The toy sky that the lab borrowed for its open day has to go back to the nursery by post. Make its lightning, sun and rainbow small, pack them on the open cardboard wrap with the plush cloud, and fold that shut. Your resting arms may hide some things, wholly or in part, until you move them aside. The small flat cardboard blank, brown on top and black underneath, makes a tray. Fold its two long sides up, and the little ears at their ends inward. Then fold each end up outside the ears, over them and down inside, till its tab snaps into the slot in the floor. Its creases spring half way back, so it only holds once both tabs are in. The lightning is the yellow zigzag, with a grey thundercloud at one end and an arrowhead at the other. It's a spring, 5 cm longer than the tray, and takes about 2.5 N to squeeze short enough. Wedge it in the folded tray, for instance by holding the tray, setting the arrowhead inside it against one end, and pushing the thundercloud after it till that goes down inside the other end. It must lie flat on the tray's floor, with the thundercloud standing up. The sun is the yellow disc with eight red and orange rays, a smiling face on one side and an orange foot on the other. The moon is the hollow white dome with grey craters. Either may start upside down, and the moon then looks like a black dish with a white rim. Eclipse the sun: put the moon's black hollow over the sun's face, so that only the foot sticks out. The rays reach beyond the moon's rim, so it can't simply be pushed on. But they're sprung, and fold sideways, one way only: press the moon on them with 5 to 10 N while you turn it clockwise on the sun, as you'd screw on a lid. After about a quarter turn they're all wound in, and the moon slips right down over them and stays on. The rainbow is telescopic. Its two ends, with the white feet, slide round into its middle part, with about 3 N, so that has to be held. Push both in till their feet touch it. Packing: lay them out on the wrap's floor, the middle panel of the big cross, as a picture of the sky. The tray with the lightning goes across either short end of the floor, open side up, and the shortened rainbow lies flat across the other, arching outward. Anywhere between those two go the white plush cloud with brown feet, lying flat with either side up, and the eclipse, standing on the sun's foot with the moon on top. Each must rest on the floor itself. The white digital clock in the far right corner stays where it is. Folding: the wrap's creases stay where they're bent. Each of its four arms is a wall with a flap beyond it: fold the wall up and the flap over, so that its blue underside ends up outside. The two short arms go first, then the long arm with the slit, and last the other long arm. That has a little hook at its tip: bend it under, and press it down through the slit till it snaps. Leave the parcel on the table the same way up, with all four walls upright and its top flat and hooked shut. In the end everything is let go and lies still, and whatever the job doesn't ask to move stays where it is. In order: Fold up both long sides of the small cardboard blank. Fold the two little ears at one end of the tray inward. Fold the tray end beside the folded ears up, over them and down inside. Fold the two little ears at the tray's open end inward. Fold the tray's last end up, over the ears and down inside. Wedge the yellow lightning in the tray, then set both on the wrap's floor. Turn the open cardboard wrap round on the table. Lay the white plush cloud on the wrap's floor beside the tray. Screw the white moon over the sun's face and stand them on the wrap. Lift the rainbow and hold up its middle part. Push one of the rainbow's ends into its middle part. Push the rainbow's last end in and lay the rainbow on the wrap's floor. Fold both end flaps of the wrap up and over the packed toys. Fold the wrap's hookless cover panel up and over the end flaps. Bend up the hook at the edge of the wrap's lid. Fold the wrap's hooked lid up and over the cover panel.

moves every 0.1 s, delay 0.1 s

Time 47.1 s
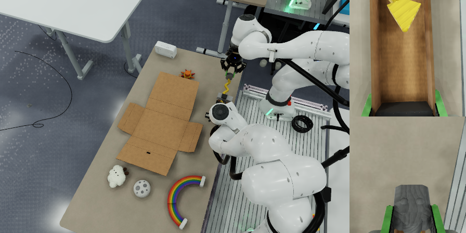C559 R580768474498600492596500472038e680676416 L563791417513589544596500471056e578668299

R498504493503501500490
R498504495
R497504494503500499490
R498504494e500504493
